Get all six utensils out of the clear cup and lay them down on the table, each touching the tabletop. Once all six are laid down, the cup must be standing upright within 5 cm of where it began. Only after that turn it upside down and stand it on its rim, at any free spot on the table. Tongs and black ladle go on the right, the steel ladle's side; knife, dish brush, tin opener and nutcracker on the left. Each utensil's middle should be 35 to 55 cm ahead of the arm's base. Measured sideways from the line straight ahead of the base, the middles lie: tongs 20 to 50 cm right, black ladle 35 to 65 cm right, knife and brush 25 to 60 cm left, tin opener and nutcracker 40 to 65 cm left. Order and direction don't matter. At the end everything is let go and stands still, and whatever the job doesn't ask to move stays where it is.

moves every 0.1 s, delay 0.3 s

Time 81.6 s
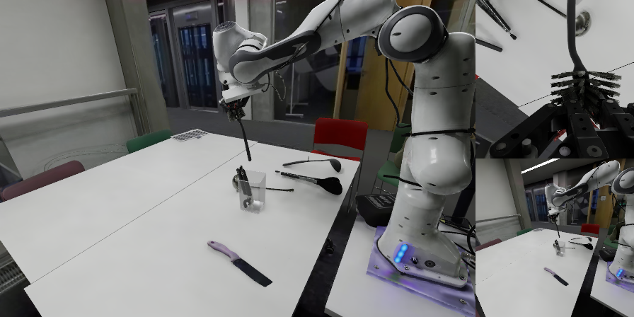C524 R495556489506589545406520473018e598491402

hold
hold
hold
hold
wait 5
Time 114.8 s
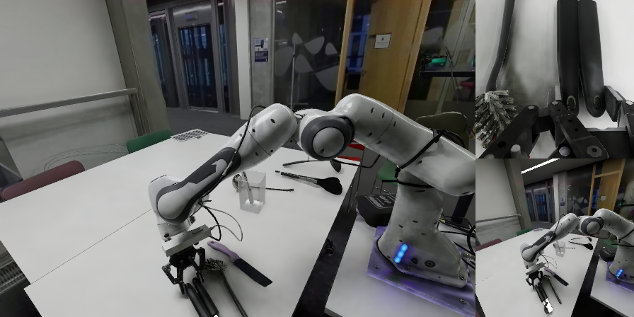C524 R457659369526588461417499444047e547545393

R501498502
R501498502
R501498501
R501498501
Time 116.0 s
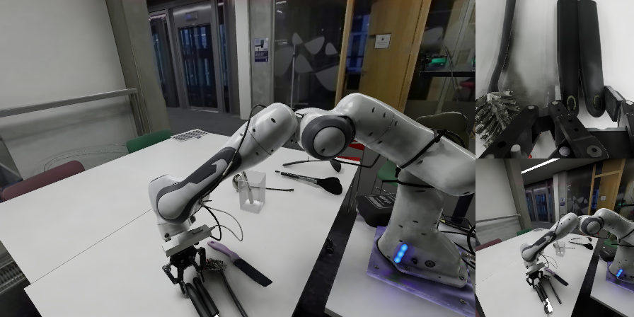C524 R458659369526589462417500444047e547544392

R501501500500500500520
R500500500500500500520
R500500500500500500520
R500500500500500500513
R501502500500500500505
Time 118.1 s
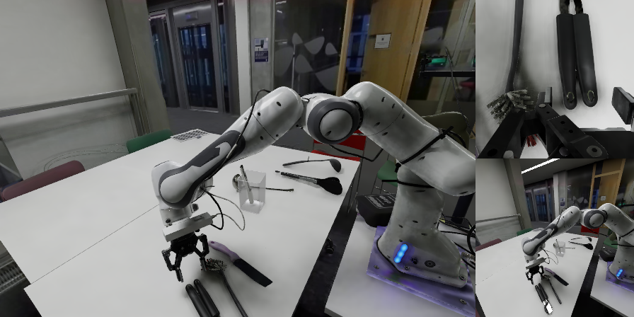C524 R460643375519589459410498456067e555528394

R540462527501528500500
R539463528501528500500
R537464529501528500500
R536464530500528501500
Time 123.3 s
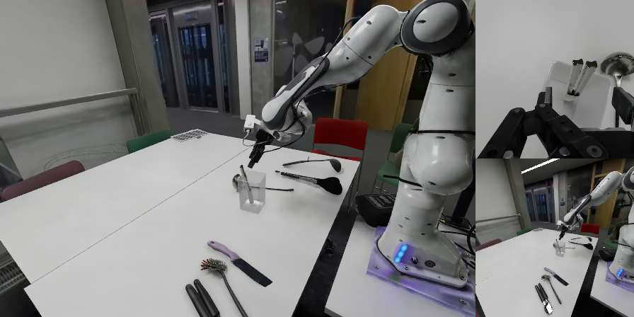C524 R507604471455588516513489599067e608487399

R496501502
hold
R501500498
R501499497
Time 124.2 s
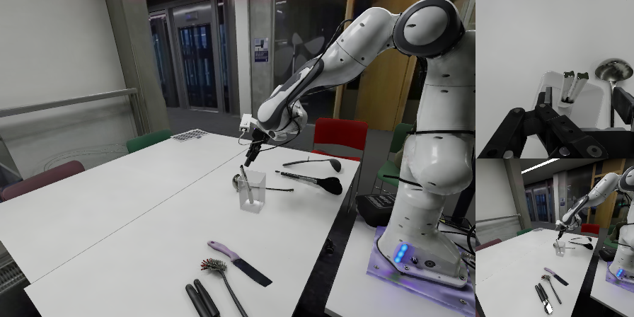C524 R504604474456588517514488598067e606488400

R501497498
R501497498
R501498499
R502499499
R502500499
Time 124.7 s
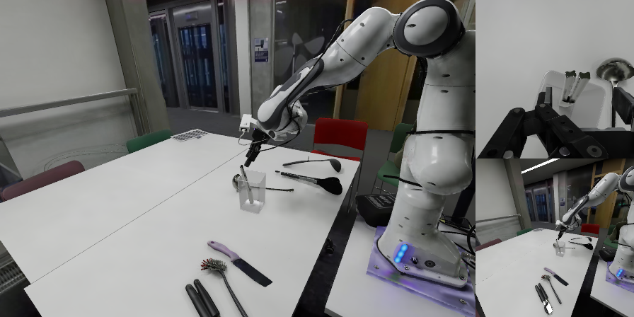C524 R504604474456588516513489598067e606488400

R502501499
R502501499
R502501499
hold
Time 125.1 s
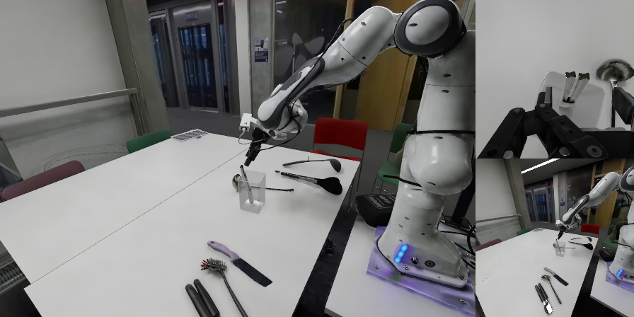C524 R504603474456588516513489598067e606488400

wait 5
R494509503501501500494
R490517505501501500494
R489519506501501500495
R487522508
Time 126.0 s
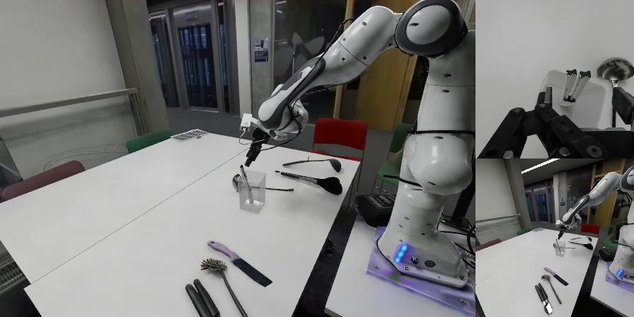C524 R504603473456588516513489599066e606488400

R485522511
R483521513
R483519514
R484517514
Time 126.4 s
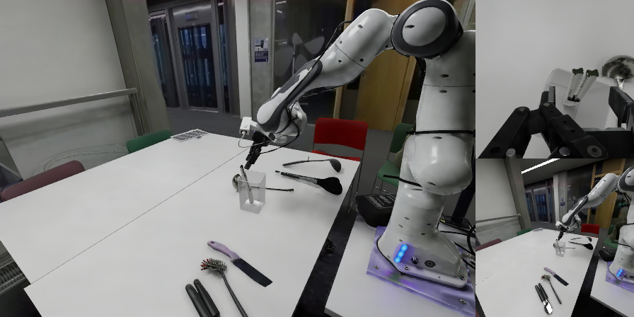C524 R504607472456589515514490599061e604489401

R485515514
R486514513
R486514512
R487513512
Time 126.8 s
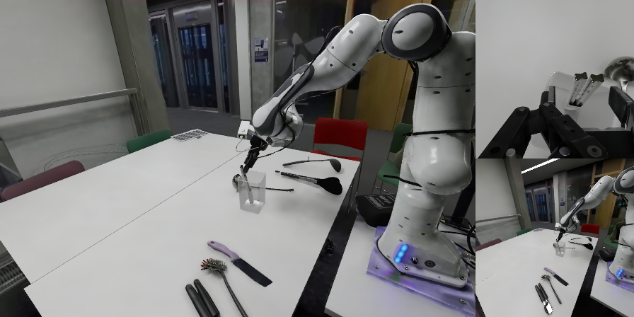C524 R502611473456589515514490599061e600490403

R489511511
R490509511
R491507510
R492506510
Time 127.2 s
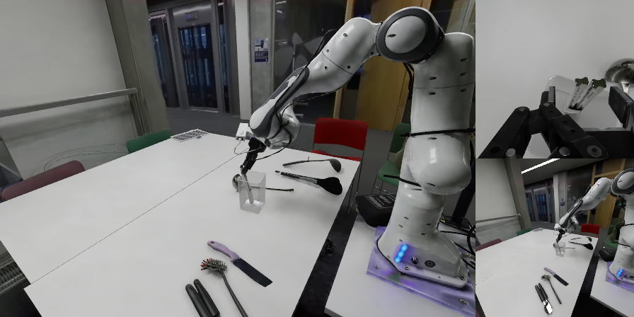C524 R500614474456589515514490599061e597491404

R492505510
R492506509
R493506508
R495505506
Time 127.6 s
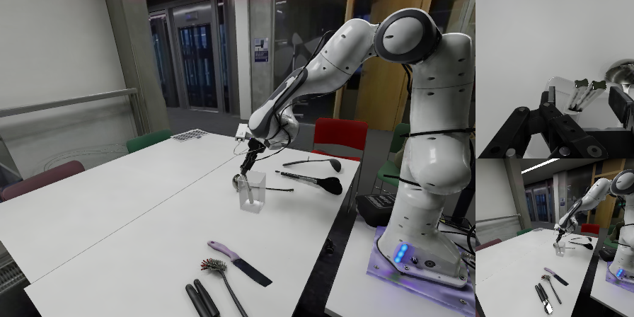C524 R500614475456588515514490598061e596492404

R497503503
hold
hold
R501497499
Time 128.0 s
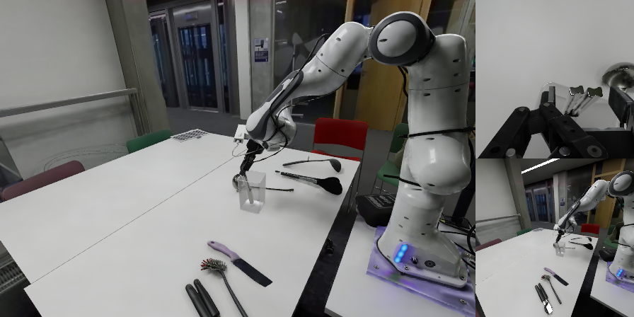C524 R498616476456588517514488598061e594493405

R501498499
R502498499
R502498498
R502498498
R502498498
R502498498
R502498498
R502498498
R502499498
R502500498
R502500498
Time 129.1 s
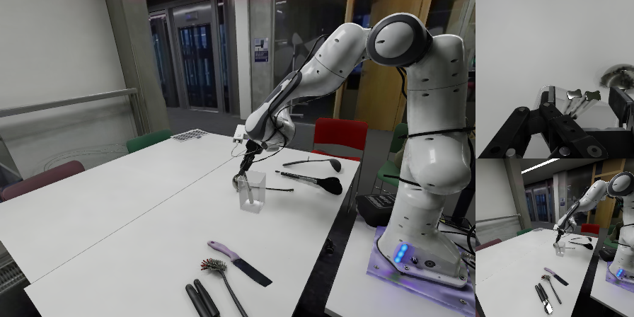C524 R498615477456588517514488598061e594493405

R502501498
hold
hold
hold
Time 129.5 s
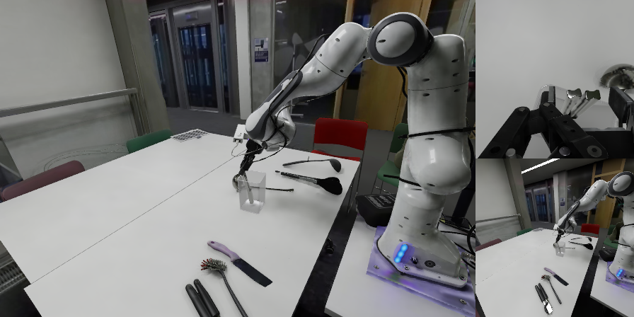C524 R498615476456588517514488598061e594493405

hold
hold
R499500500500501500460
R499500500500501500460
R499500500500501500460
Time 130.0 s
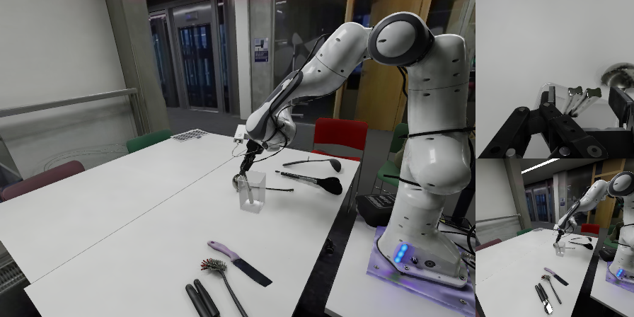C524 R498615476456588517514488598060e594493405

R499500500500501500460
R499500500500501500460
R499500500500501500467
R499500500500501500467
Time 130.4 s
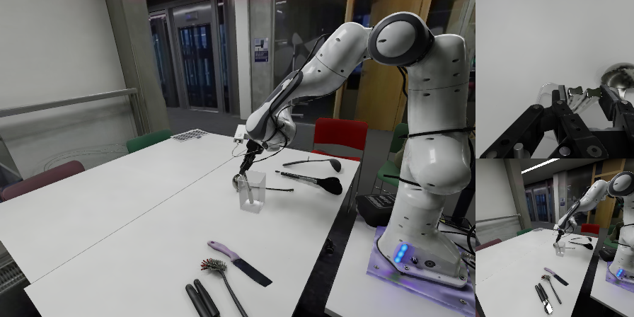C524 R498615476456588517514488598034e594493405

R499500500500500500467
hold
hold
hold
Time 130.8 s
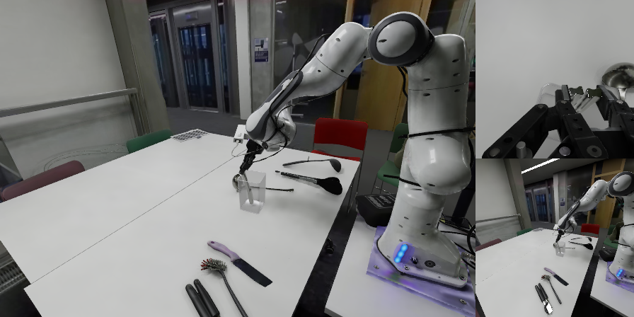C524 R498615476456588517515488598033e594493405

hold
R500496501
R500492501
R499478500
R499465498
R498449495
R500439492
R501433491
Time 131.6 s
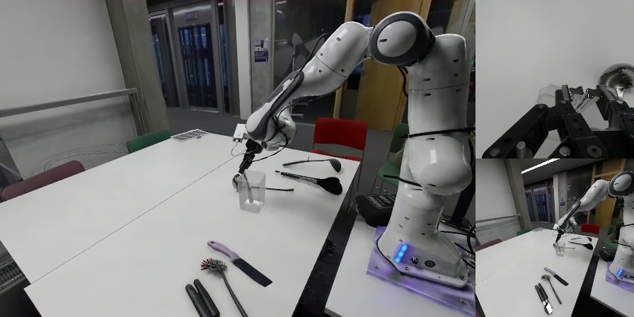C524 R497610477456588519515486598033e597492404

R503431491
R502431492
R501431493
R500432494
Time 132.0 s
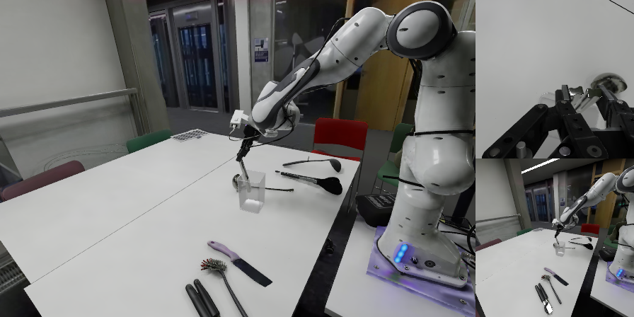C524 R496594475456588519515487598033e605489400

R499433496
R500453499
R501473501
R502490503
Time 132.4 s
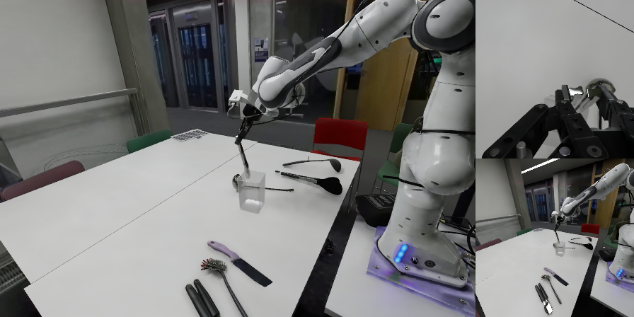C524 R495574472455587518515488598033e615486396

R501499504
R500500504
R500500504
R499499504
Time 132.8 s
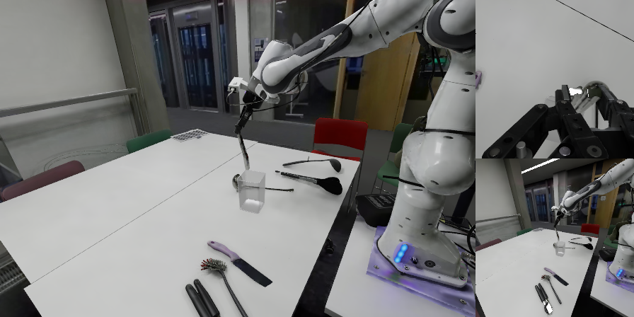C524 R496568472455587517515488598033e619485395

R497498503
R497499502
R497500501
R498501501
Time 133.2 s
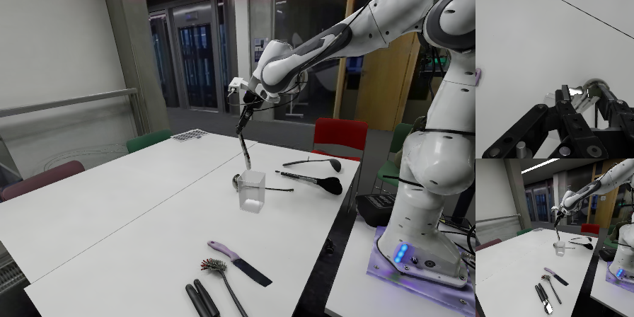C524 R496567472456588517515488598033e618485395

hold
hold
hold
hold
